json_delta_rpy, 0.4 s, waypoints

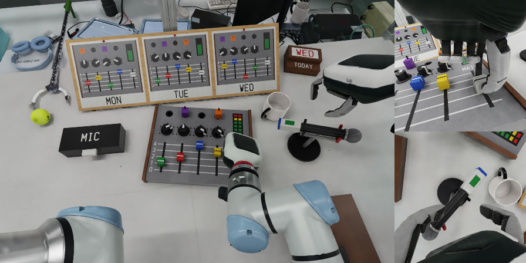R 447 -388 283, 0 0 -100, 97 26 0, 50, tips 29 99 208, 31 162 208, 11 102 144, -14 105 142, -31 108 141. L 380 -181 59, 0 0 -100, 98 -19 0, 26, tips -29 99 211, -31 139 211, -14 98 148, 10 103 143, 26 109 141. Camera 157 -4 779, 46 -5 -89, -12 -99 0

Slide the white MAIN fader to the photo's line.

{"right": {"position": {"x": 0.1, "y": -0.3, "z": 0.4}, "rotation": {"roll": 0.1, "pitch": -0.1, "yaw": -0.1}, "grip": 0.61, "thumb": {"thumb_x": -0.5, "thumb_y": 1.3, "thumb_z": -0.6}, "index": {"index_x": -0.1, "index_y": -0.7, "index_z": -0.1}}, "left": {"position": {"x": 13.6, "y": -1.8, "z": -1.0}, "rotation": {"roll": 0.3, "pitch": -0.3, "yaw": 0.1}, "grip": 0.13, "thumb": {"thumb_x": 0.0, "thumb_y": -0.1, "thumb_z": 0.1}, "little": {"little_x": 0.0, "little_y": 0.0, "little_z": -0.2}}}
